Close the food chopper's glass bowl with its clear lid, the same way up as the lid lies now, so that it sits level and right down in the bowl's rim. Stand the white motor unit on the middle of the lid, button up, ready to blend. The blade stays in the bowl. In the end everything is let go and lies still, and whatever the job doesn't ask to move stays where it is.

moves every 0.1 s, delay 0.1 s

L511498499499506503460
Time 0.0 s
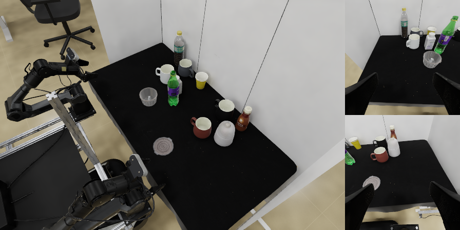C553 R480693327573551546552503415101 L395692462569550553560503420101

L522497498498512506460
L533496496497517508460
L540492494497520508461
L544492490497521507474
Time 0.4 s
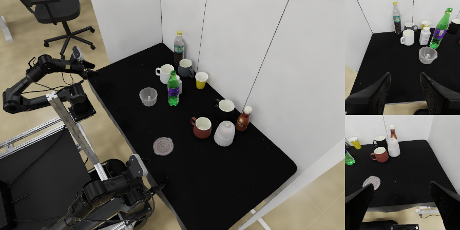C553 R480693327573551546552503415101 L402693461570559541547505412038

L546493488498521507490
L546496485498521507500
L546497482498520507500
L534497485499515505500
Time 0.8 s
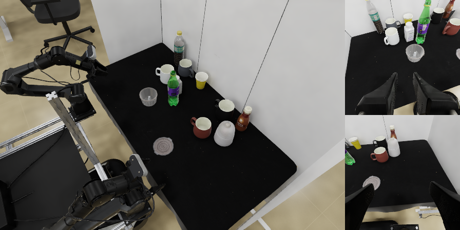C553 R480693327573551546552503415101 L415693457570568522524507403029

L533498483499514504500
L535501482499514505500
L533501484499512504500
L533502481500513504500
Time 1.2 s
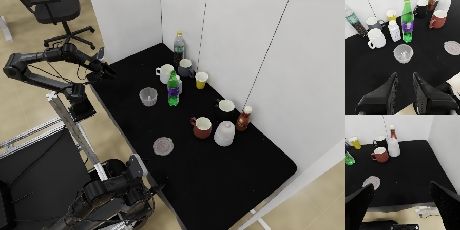C553 R480693327573551546552503415101 L424695452568573511510506401029

L534504476500514504500
L534504475500514504500
L533507474500513505500
L533508472500513505500
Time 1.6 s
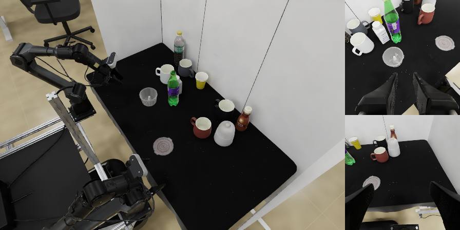C553 R480693327573551546552503415101 L434698444563578500493506400029

L533510469500514505500
L532511467500514504500
L531513466500513504500
L530514464500513504500
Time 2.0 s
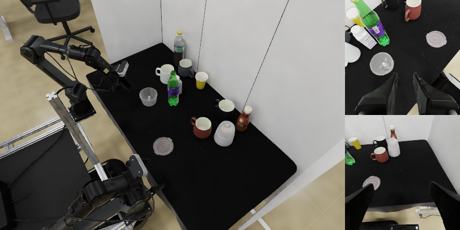C553 R480693327573551546552503415101 L443703434555583492477506403029

L522508474500509503500
L520509474500508502500
L521511471500509503500
L523516465500511504500
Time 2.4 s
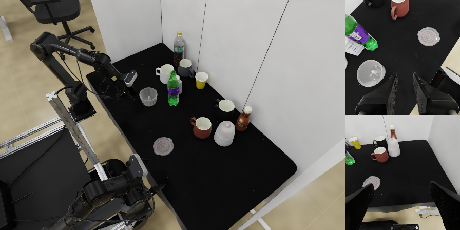C553 R480693327573551546552503415101 L448708427549586488468506406029

L518511474500508502500
L517512473500507502500
L518515469500508502500
L520519464500509503500
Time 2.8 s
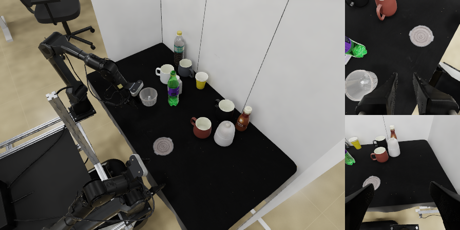C553 R480693327573551546552503415101 L453713418544589485458505409029

L516513474500507502500
L515514473500507502500
L515517470500507502500
L517522464500508503500
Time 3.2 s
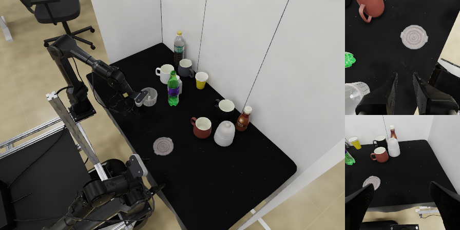C553 R480693327573551546552503415101 L457719410538591483450504413029

L513515473500506502500
L512516473500506502500
L513519470500506502500
L515524465500507503500
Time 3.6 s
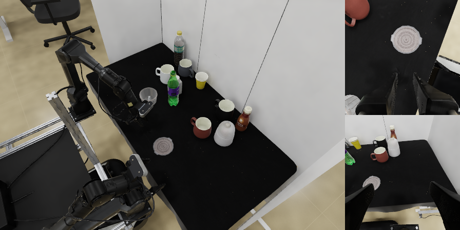C553 R480693327573551546552503415101 L460726401533593482444504417029

L512518473500505502500
L512518474500505502500
L514521472500505502500
L515524469501505502500
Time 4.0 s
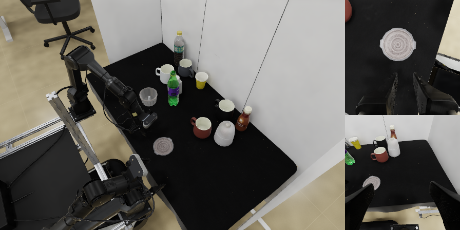C553 R480693327573551546552503415101 L463733393528594481439503421029

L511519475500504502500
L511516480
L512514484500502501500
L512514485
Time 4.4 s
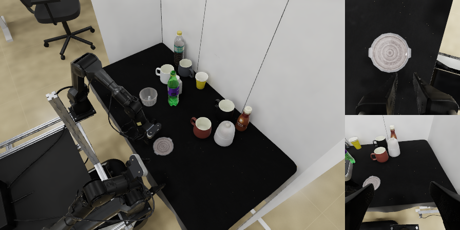C553 R480693327573551546552503415101 L467741386524595482435502424029

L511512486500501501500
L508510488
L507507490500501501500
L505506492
